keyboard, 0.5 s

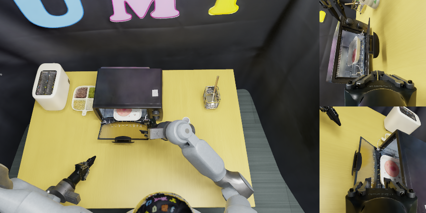R -106 1120 444, -57 73 38, -1 -47 88, 31. L -329 1204 321, 42 46 78, 0 86 -51, 3. Camera 1319, -1 90 44, 100 1 0

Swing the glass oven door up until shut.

R> d26 r39 s30 i3 z9
